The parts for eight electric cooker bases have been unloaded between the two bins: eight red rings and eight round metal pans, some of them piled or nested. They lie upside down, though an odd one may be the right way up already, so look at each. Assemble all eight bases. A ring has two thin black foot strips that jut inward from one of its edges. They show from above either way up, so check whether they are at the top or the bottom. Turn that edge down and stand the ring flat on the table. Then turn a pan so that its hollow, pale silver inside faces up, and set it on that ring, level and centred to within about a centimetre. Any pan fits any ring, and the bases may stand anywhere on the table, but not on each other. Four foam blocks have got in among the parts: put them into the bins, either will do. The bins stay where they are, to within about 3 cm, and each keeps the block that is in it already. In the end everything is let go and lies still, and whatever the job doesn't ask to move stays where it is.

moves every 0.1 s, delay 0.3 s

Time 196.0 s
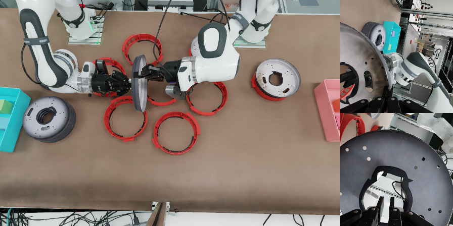C571 R462696352600500496501406534013e379606435 L466669347405531508468407483004e599610428

R408497540500501524500 L556527520499500464497
R410496545501502528500 L550531521499500463497
R414496549501503529500 L546537522499500463497
R417498551501503529500 L544542521498500463497
R418501552501503528500 L543545520498500463497
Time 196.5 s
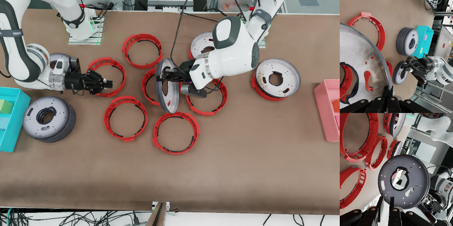C571 R430703357597522499521409536013e368602442 L487678349423563510436425485004e604605435

R418505553500503528500 L541546519498500463497
R419508552500503528500 L538547519498501463497
R420511552500503528500 L535547517497501463497
R422513551499503528500 L528549514497501463497
R423515550498503529500 L523551511497501463497
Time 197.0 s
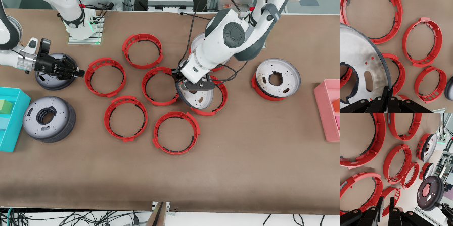C571 R396707373581559500556425536013e354594468 L506696356465593509407467485004e602603439

R424518549498502531500 L516552507498502465497
R425520548498502532500 L511554504498502467497
R427525547498502535500 L503549499499502477497
R428530546497502537500e539510549 L498544496499502485497
R436537543497502536500e541507533 L495528495500502493497
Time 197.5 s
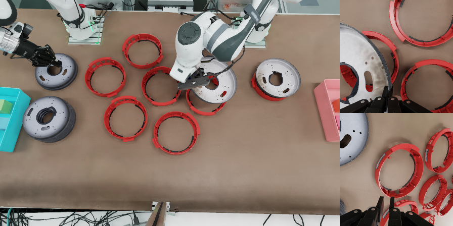C571 R365714389556583501577448536013e350595488 L520712363510599506402511485004e595607437

R442543540497502534500 L496512495500502496497
R461542529498502524500 L495500495
R478539519498502515500 L494495496499503499497
R491525510499502508500 L493495498499503499497
R495514504500502505500 L494497500500503499497
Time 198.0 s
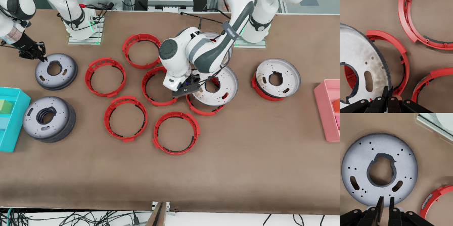C571 R335730406511599501592490537013e361596498 L523728364530595506406531484004e585616431

R496507500500502503500 L495498501
R495503499500502503500 L496500500
R495502499500502503500 L498502499
R495502500500502503500 L499503498
R496502500 L500503498
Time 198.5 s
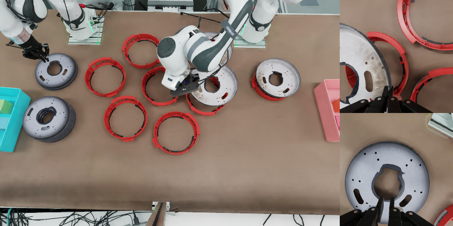C571 R332737410504600499593497537013e363595496 L521726364531595505406531485004e585616431

R498502501 L500502499
hold
hold
hold
hold
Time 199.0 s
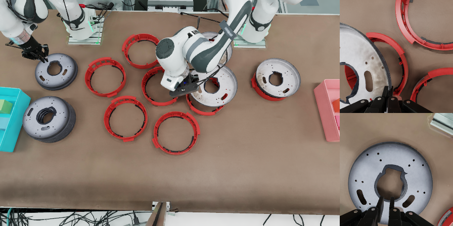C571 R331737409501600499593499536013e363595495 L521727363531595505406532486004e584617430

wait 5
R500511499 L498511502499500501497
R500522498 L495522503
R500543498 L495542503498500502497
R499560499 L494560503498500502497
R498564500503500499500 L497561502
R498562501504500498500 L499555501
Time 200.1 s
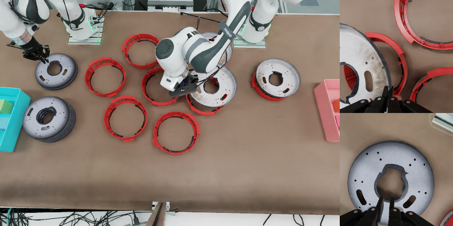C571 R331740409500600497593501536013e362595490 L520729363531595505406531487004e583618430

R499549501504500498500 L500540500497498501497
R497535497503499499500 L500528498497498501497
R495522495 L503515499497498500497
R495515495 L505507500498498499497
R496508496 L505503499497498499497
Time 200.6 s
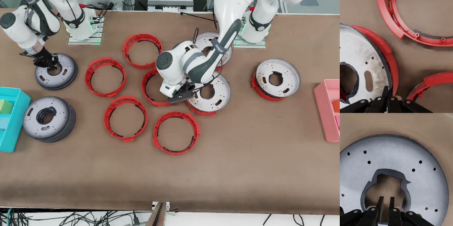C571 R332759410501600498594500535013e355594464 L519748365530595506405530488004e580624426

R497504496 L504502499497498499497
R499502496 L504502500497498499497
R499501496 L503502500498498500497
R500501497 L503502500498498500497
R500501497 L503502500
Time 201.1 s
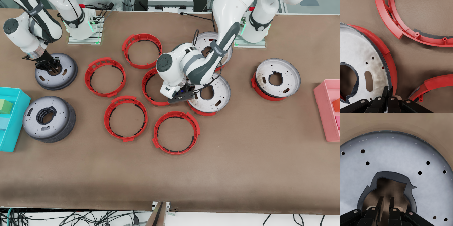C571 R331764409500600499594500535013e353597454 L519750364530595505406531488004e579625425

R500501498501499499540 L503502501
R499501499501500499540 L502501501
R499502500501500499540 L501500501499500500522
R499502501501500499540 L501498501499500500522
R500501501501500500540 L500497500500500500522
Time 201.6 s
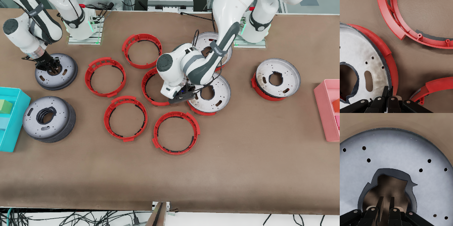C571 R331763408501600499593500536020e353597454 L520751364531595505406531486004e579625425

R500501502501500500540 L500498501500500500511
R500496502501500500540 L497489501
R500491502501500500540 L494480501
R501478501501501500540 L489459499501500504500
R502465500500501500540 L484441497502500508500
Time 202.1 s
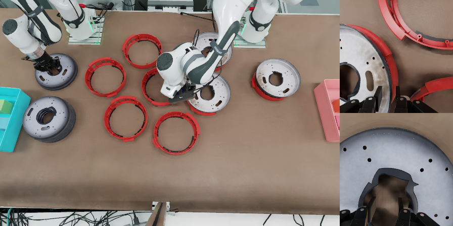C571 R330764408501600499593499537038e353597454 L520750364531595503406531486025e579624426

R517445494498500494540 L480425494504500519513
R531427486495498489540 L479417492506501529513
R551420477493495482540 L483415489507501537513
R568420471491492475540 L487418487506501541500
R579429468490490471540 L489420487504501542500
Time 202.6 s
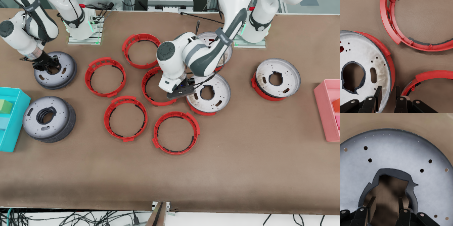C571 R332759409503600505592495538039e353595461 L514733362521598502403521485031e584617430

R582438467490489470540 L487421487503502542500
R582447467490489471540 L483422487502502541500
R580452466491490472540e488502505 L479422486501502541500
R580455465491491473540e492500494 L476425484500501542500
R578457464491492474540 L475427482500500542500
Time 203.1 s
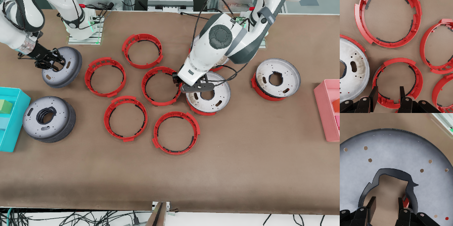C571 R357736398533594502583470548039e353594484 L509700356470595508405471485038e602604438

R576461463491492476540 L473433482499500542500
R575465462492493476540 L472438482499500542500
R575469461492493477540 L468446485499500540500
R574471460492494477540 L465452487499500538500
R574472458491494477540 L462467490499501529500
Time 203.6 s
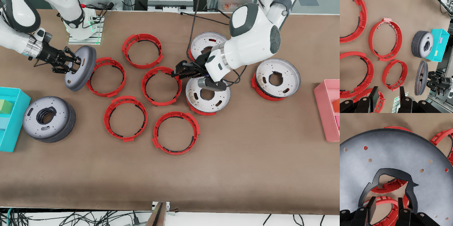C571 R389720386564577498562450561039e351594481 L501673350426566509433427484038e609600444

R574473458491494477540 L460481491499501520500
R574473457490495476540 L469490491500501513500
R574474456489495475540 L477490487500501510500
R574475456488496473540 L484489483499500508500
R575475456487497471540 L488487482498499507500
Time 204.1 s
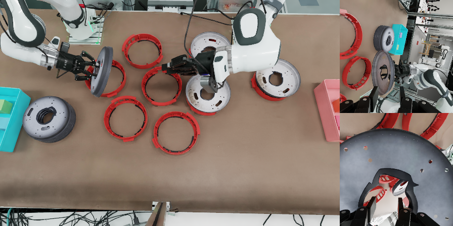C571 R421709374585552498538441571039e357594465 L491662350408538508462409484038e610600442

R571478457487498472540 L488487483498499507500
R568480460487498473540 L489487484499499507500
R554484466490499478540 L490490485499499505500
R542486472492499483540 L493494488499500504500
R522488480495500490540 L496496492
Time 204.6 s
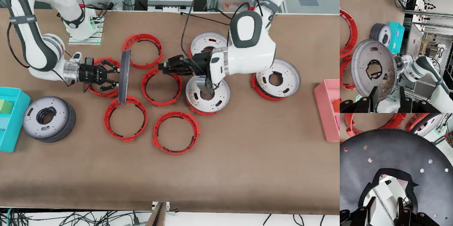C571 R451699360598517497512444582039e372600446 L488661350406534509465408484038e609601440

R508487486497501494540 L499498497
R498485490498502496540 L500498501
R494484493499502497540 L501498503
R494485495499502497540 L501498504
R493486495500502497540 L502499503
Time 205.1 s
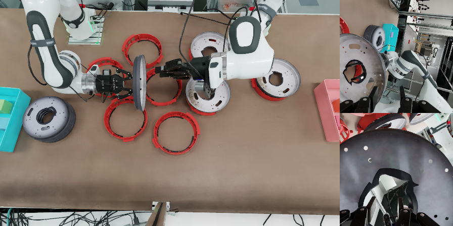C571 R466699354600501499501449586039e383608434 L486660345405530508469406485038e608603436

R493487496500502498540 L503499503
R495490498500502499540 L503500503
R497492501500501499540 L503500503
R500494503500501500540 L503500503
R501497504501500500540 L503500503
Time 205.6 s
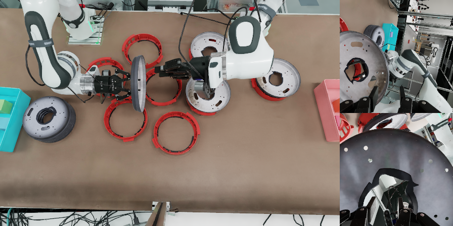C571 R465697352600499498501450587039e382608434 L486659346405530508469406485038e608603436

R500499504501500500540 L503500503
R499502503501501501540 L502501503
R499502501501501501540 L502501503
R499502500501501501540 L502502503
R500501499500500500540 L502501502
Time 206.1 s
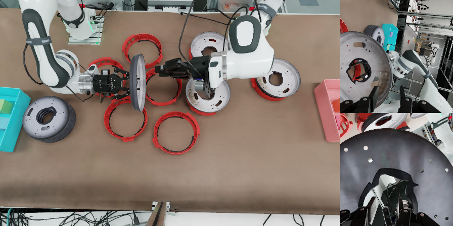C571 R465695352600498498501450587039e381607435 L486659346405530508469406485038e608603436

R500500499500500500540
R500500498500500500540
R501500499500500500540
R501500499500500500540
R501500499500500500540
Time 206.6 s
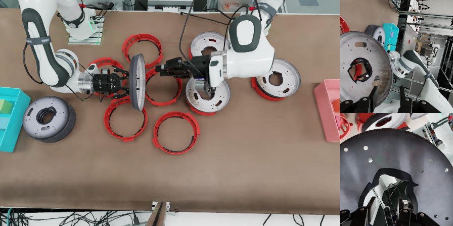C571 R464695352600499497502450587039e381607435 L486659346405530508469406485038e608602437

R501500499500500500540 L488503501501500499500
R500500499500500500540 L477507501
R500501499500500500540 L459513502502500499500
R500501499500500500540 L443519501
R500501499500500500540 L439521497
R500501499500500500540 L442519493
R500501499500500500540 L452516488
R500501499500500500540 L461512486
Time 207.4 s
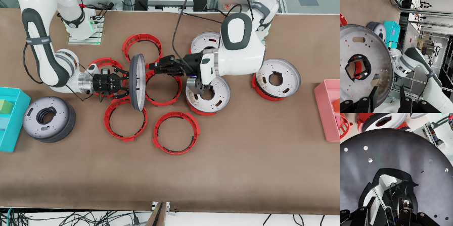C571 R464695352600499497502450587039e381607435 L479662350406532509467407485038e606603436

R500501499500500500540 L472508485
R501501499500500500540 L480505486
R501501500500500500540 L486503487
R501501500500500500540 L489502488
R501501500500500500540 L489502489
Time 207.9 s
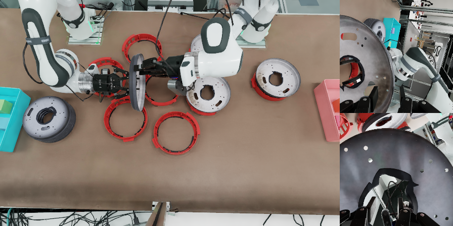C571 R464695352600498497502450587039e381607435 L466666351405531510468407484038e600608430

R501501500500500500540 L490503491
R500501500500499501540 L492503494500500499462
R500501500500499501540 L496503496500500499462
R500501500500499500540 L499501498500500499462
R500500500500499500540 L501500500500500500476
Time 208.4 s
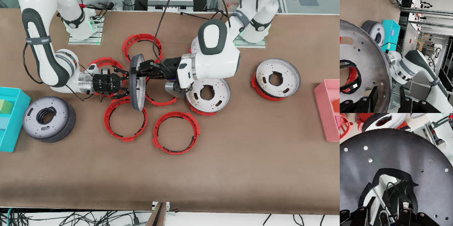C571 R464695352600498497502450586039e381607435 L464667349405531509468407483038e599610429

R500500500500499500540 L501499502500500500491
R500500501500499500540 L502500503500500500495
R500500501500499500474 L502500503
R500500501500499500474 L502500503
R500500501500499500474 L502500503
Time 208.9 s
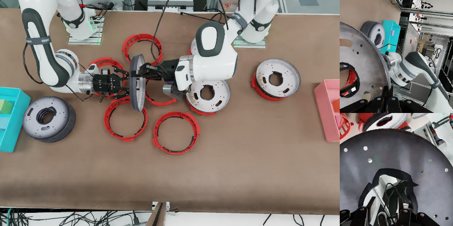C571 R464695352600499497502450587039e381607435 L462667348405531509468407483005e598611427

L502500503
L502500503
R500501501500499500484 L502500502
R499505502 L502497501
R498506502 L501495500
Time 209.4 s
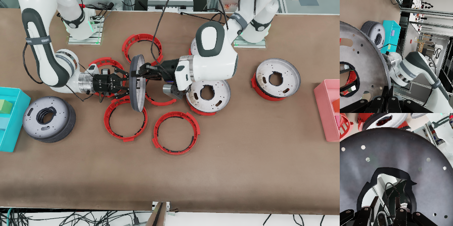C571 R465694352600498497502450587022e381607435 L462668348405531509468407483005e598611427

R500500500500500500500 L500500500500500500496
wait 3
R489500500 L512500500
R478500501 L525500499
R457500501498500502500 L536508497492501493496
R439501501496500504500 L544514496485502486496
R422501499489500512500 L540522497478505477496
R412499499482500519500 L534527496473506471496
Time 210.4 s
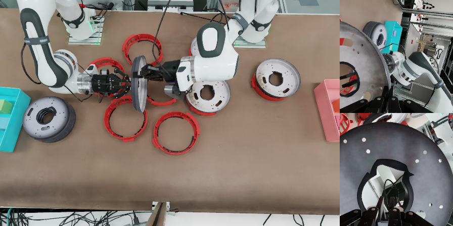C571 R462694351600498498501451587013e380607435 L465669347406533508466407483005e599611428

R411496498475498525500 L525533495472508468496
R413493497471496529500 L519537494473509466496
R416494496469493531500 L515542493475511466496
R417497494469490532500 L514545490476512465496
R417501491470486533500 L511548486478514465496
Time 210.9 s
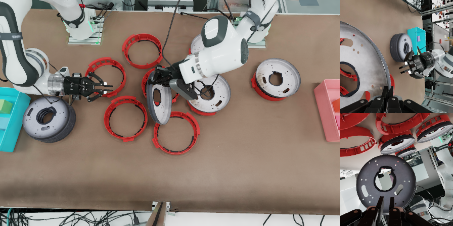C571 R432699348598519500507465593013e371604437 L478679345422562501439422514005e600607433

R416505488471484533500 L508551482479515464496
R416508486472481532500 L504554480483517464496
R416510485474478532500 L502556479485518462496
R418512485477476532500 L500555477488519461496
R420513484479474532500 L500553476489519460496
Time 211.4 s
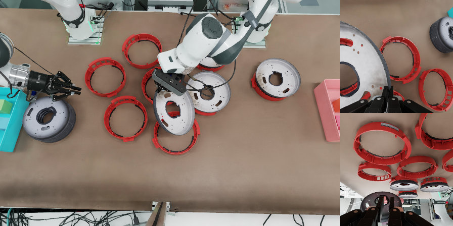C571 R398700345580560500499501600013e362598448 L485695344457589488418467547005e593609434

R425514483481472532500 L498552476492518461496
R428517483484470532500 L498552476493518461496
R434522483487469532500 L497548478495514470496
R437527483490468533500 L497545479496510478496
R443536483493469531500 L499531481497506487496
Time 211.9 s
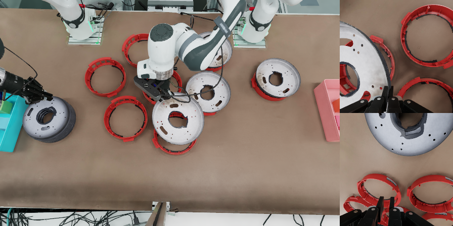C571 R365706341547588501465518592013e361598449 L487714341499598481428513569005e578623430

R450543483496470529500 L503516483497503492496
R467544486498477521500 L506503486498502494496
R482544490499484513500 L507496489498501494496
R493531494500489507500 L507495491498501495496
R498517496500493504500 L507498492498501495496
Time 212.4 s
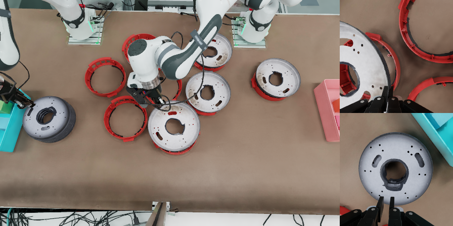C571 R341716337509600501431505572013e363600444 L484728338515596478439527575005e567639426

R501505497499494502500 L505502493498501496496
R503499496498495501500 L502504496499500497496
R503497496498495500500 L500504498
R504497497498495500500 L499502499
R504498498499496500500
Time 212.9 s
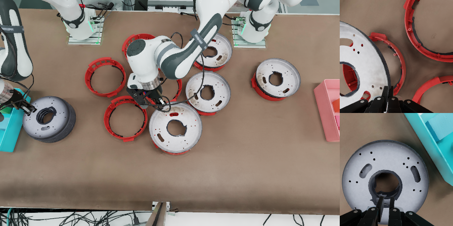C571 R337726335500600503426498567013e366603437 L486726336518595477441530575005e566640425

R503498499
R502498500 L501498500
L501498500
R499498501
R499498501
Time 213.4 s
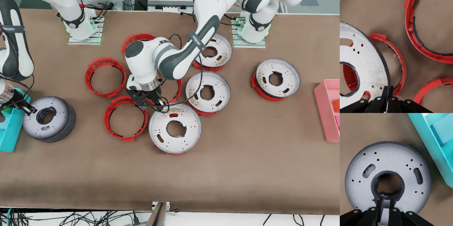C571 R338726334500600502423499564013e367603437 L486728335520595476441531575005e565642425

R499498501
R499499501
R500499502
hold
R501499501
R501500502
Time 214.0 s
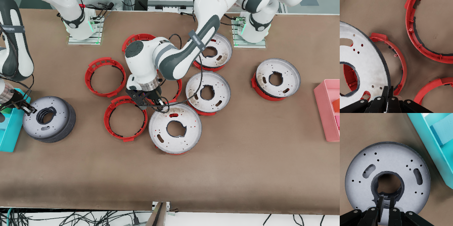C571 R338725334500600501423499564013e367603437 L486727335520595476441531575005e565642425

R501500502
R501500502
R501501502
R501512502 L501511502499500501496
R501524502 L501522503498501503496
R501545500 L502541503498501503496
R502563496 L503555504498500503496
R502569493 L505553504
R499568492 L503548501
R497557491 L500536499
R496546491 L498527497498499502496
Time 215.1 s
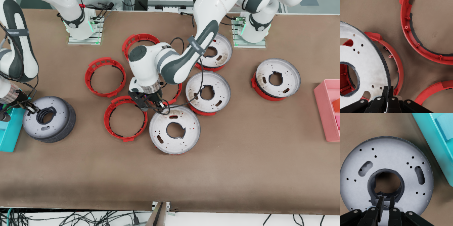C571 R339733336500600501422499563013e368604435 L486738336518595475442530576005e565643425

R497531490 L499517497
R498520489499502498500 L501510498498498501496
R499513489498502498500 L501506498
R499510489498502498500 L500504498
R499511490499502498500 L500504498
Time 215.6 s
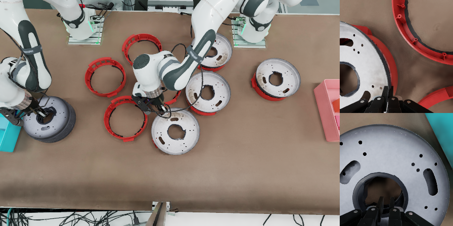C571 R339749337498600503422497562013e371610427 L487749337518595476442530576005e564646424

R500511491499502498500 L500504498
R498511492499502499540 L500504498
R498509493500501500540 L500504498
R498507496500501500540 L499504499499499501521
R500503497500500500540 L499503499499500501521
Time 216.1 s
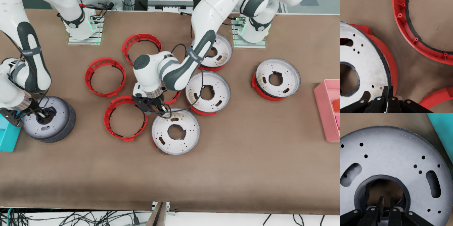C571 R339750336500600501423499563013e370611426 L488750337518595476442530576005e564646424

R500500499500500500540 L499502499499500500521
R500500500500500500540 L499502501500500500511
R500489500500500500540 L498492505
R500478500500500500540 L496482508
R508458502500500497540 L494462512501498504500
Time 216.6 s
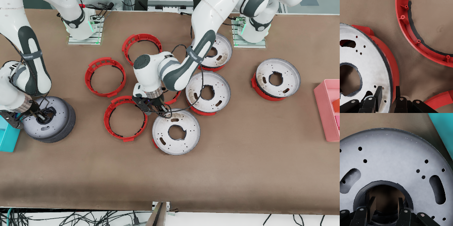C571 R338752334500600501423499564040e370613424 L488750336518595474441531574025e564646424

R515438503500500494540 L494443516501496508500
R537425508500500486540 L500427519503491518513
R557418514499500478540 L506420522506487528513
R575423521499501471540 L515420523510484535513
R586432525499501467540 L523423523512482537500
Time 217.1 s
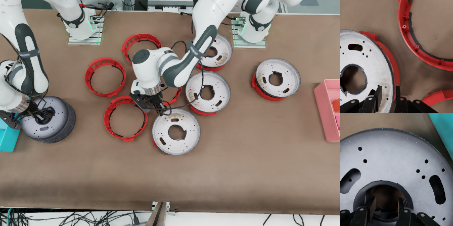C571 R340746333503600501423501564040e369611426 L485741336514595472438530572026e567641425

R589444528499500467540 L527426523514482537500
R588452530499500468540 L525428524515482537500
R588458531500500469540 L521429523516484536500
R588459531500500470540 L519428521517485535500
R588460531500500471540 L516429518519487534500
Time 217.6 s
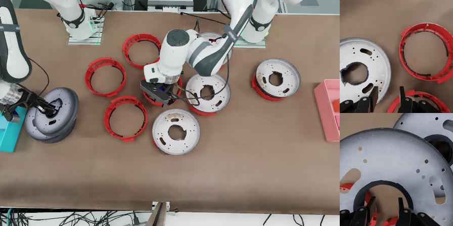C571 R368724334538593500429529565040e365603438 L486711338475595480418490557038e585617430

R588460531500500471540 L514429515520488534500
R588460532500500471540 L510432513521489534500
R588461532500500471540 L507435514523491534500
R588463532500499471540 L502439514525493533500
R588464533500499470540 L498442514526495533500
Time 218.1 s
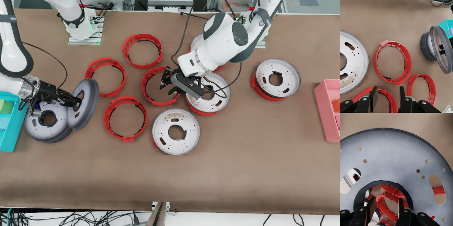C571 R402714339570572498446554565040e366601442 L492685341437577492424442530038e602604437

R588466532500499468540 L491448512525497531500
R588469531501499467540 L485453511523498530500
R582474527501498467540 L477466510516499523500
R578479524501498468540 L469477508510500517500
R562485520502498474540 L473485506505502511500
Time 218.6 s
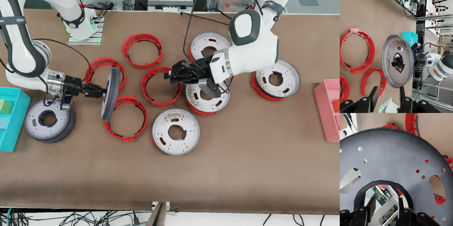C571 R437703345592538496472572564040e369601442 L494666344412548503452412496038e609601440

R549488517502498480540 L479487503502502508500
R529489512501498488540 L485485498501502507500
R515487508501498493540 L488483496500501507500
R506485507501498496540 L489482495500501507500
R503484507501498497540 L489482496500501507500
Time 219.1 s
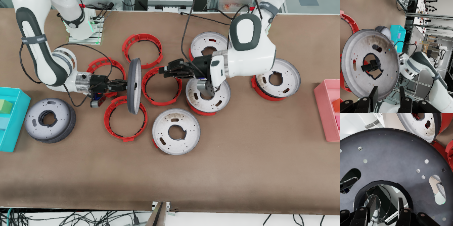C571 R462699351600505496499577564040e376606435 L489664347407536507463408484038e609602439

R503485508501497498540 L490486497499501506500
R503486509501497498540 L493492497499501504500
R502489509501498498540 L496497498
R501492508502498499540
R500494507502499500540
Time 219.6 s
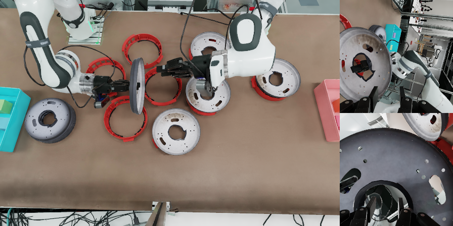C571 R464698351600501496501578563040e377607433 L487660347406532507467407484038e609602438

R499496506502499501540
R498497505501500501540 L502499501
R498498504501500501540 L502499502
R497500504501500501540 L501499502
R498502503500500501540 L501500502
